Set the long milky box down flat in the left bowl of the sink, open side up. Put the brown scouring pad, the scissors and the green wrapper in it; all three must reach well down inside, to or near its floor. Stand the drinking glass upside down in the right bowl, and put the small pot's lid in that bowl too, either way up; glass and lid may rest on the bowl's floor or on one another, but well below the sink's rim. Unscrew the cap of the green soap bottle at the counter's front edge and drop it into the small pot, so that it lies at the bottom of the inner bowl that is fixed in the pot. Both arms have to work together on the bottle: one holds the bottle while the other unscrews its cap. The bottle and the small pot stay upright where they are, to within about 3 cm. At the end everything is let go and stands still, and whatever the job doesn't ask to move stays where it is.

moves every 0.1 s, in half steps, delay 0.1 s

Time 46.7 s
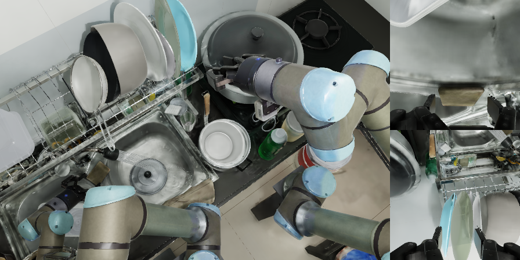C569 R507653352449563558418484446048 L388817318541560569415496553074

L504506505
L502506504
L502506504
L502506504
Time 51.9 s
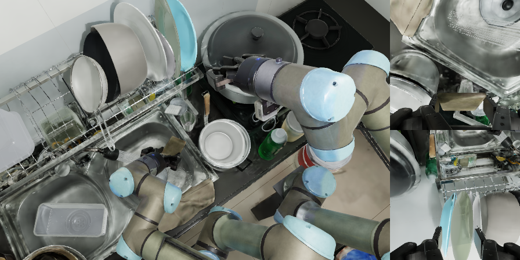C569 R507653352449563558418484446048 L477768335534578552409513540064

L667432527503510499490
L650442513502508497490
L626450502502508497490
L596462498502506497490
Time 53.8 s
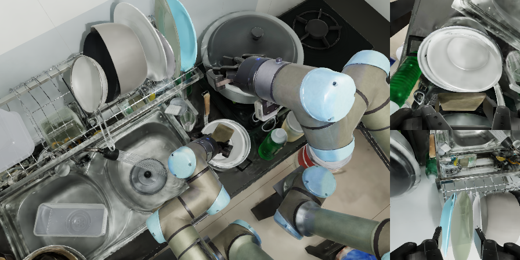C569 R507653352449563558418484446048 L517756342536580549411513544064

L520550558486480515490
L528552567491478516490
L539550571495476516490
L548546569500474512490
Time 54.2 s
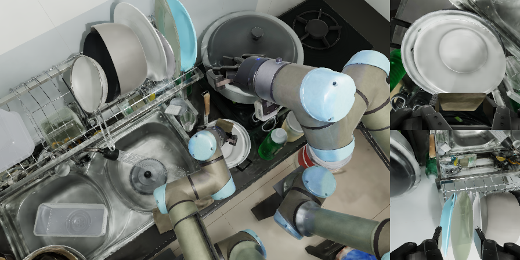C569 R507653352449563558418484446048 L521766354520586546405506530064

L555540564504474509490
L554532554508478507490
L546522541507482504490
L531514523506488501490
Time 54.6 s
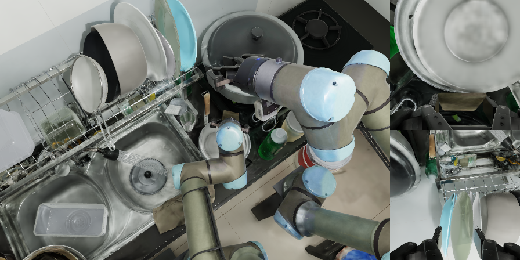C569 R507653352449563558418484446048 L530772364510586551402501517064

L516506509503494499490
L506502501
hold
hold
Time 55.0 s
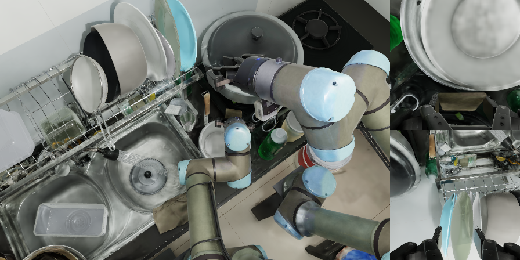C569 R507653352449563558418484446048 L532773366508585553401501513064

hold
L498502511503502499490
L496504523507502500490
L495506532509502501490
L495508532510500499490
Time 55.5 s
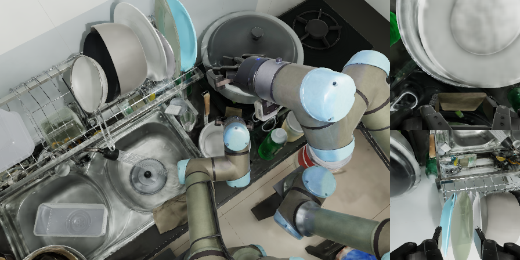C569 R507653352449563558418484446048 L532773369508583555401501514064

L496510530510500499490
L498510531510500499490
L498510531510500499490
L498510531508500498490
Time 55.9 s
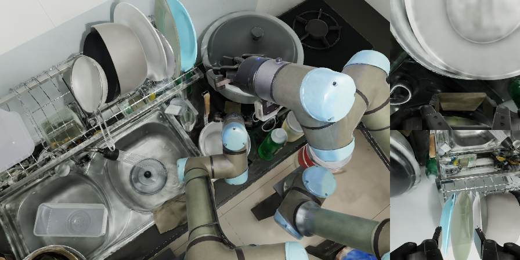C569 R507653352449563558418484446048 L532774374509580560401500514064

L499508530508500498490
L497510529
L498508527504500500490
L498506524
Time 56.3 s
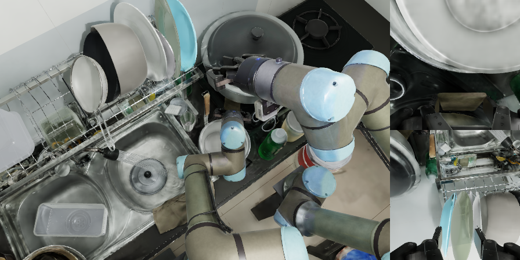C569 R507653352449563558418484446048 L532776380510577563401501515064

L499504518
L500504516
L502506513
L501506510
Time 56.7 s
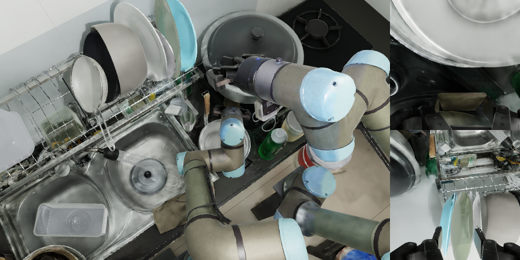C569 R507653352449563558418484446048 L531777383510576564401500515064

L500504507
L500504507
L501506505
L501508503
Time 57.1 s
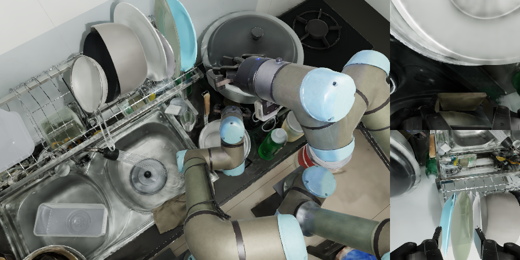C569 R507653352449563558418484446048 L531777385510576564401500515064

L501506503
L502504501497500501490
L503502499
L504500498496500500490
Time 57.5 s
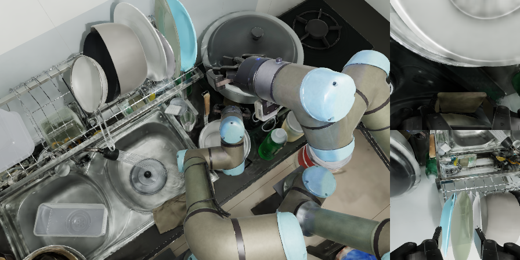C569 R507653352449563558418484446048 L531778385509577563401500514064

L506498494496498500490
L508498491493496500490
L508498486493492500490
L509496484491490499490
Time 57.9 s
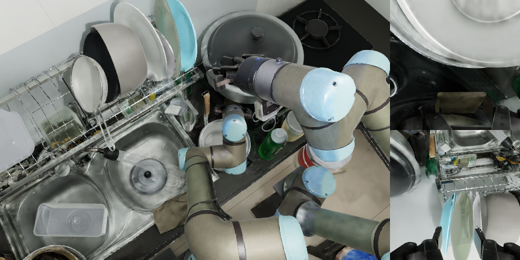C569 R507653352449563558418484446048 L532778384508579561401500512064

L514494480490486501490
L517492480488484500490
L519496476493480500490
L519498476497480501490
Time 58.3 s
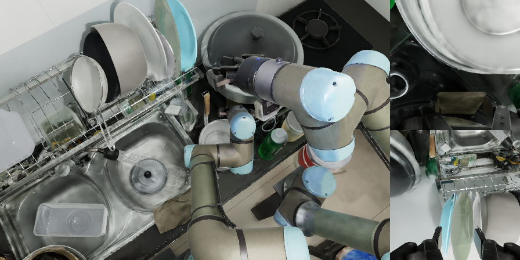C569 R507653352449563558418484446048 L535777380502583556400501502064

L515500483500486500490
L515500483500486500490
L516500481500482500490
L516500481500484500490
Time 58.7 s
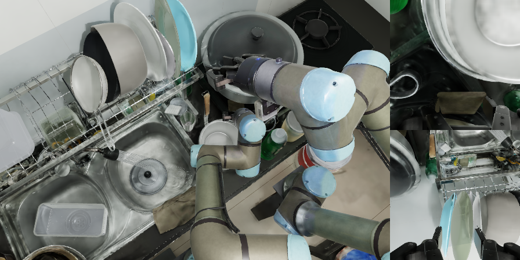C569 R507653352449563558418484446048 L538777377496583556400501491064

L513502482500492500490
L511502481
L513502478
L511500481
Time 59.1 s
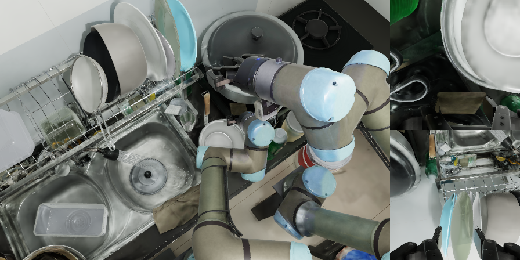C569 R507653352449563558418484446048 L540777374494583556401501488064

L509500484
L505500487
L502498492
L500494496
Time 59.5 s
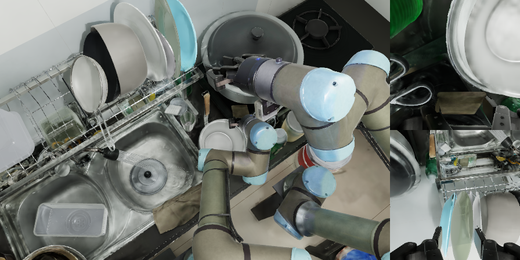C569 R507653352449563558418484446048 L542777371494583555401501488064

L501488498
L499482497
L499476495
L497474489
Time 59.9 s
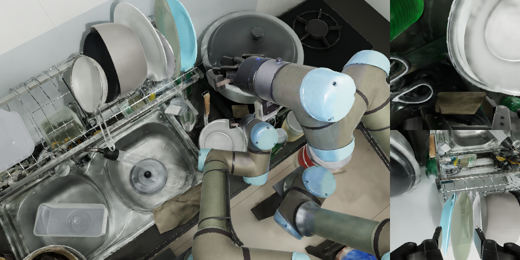C569 R507653352449563558418484446048 L542775371494583555401501488064

L497472485
L497474482
L496482486
L496482486
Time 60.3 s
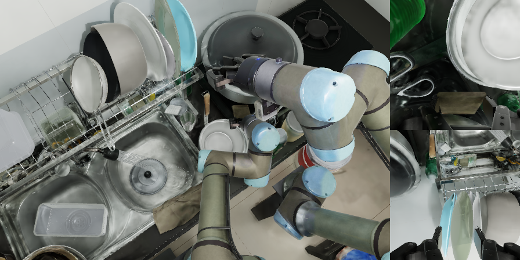C569 R507653352449563558418484446048 L541770368494583556401501488064

L496480484
L496484486
L497494494
hold
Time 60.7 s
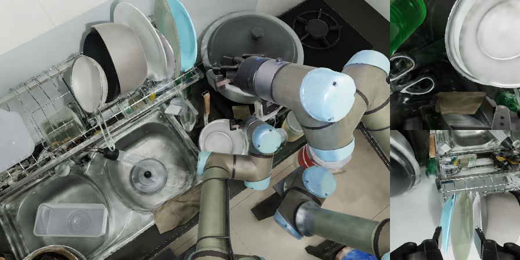C569 R507653352449563558418484446048 L541767366494583556401501488063

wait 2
L490502497498500499490
L472500484496504495490
L447496467493506489490
L430490450492510482490
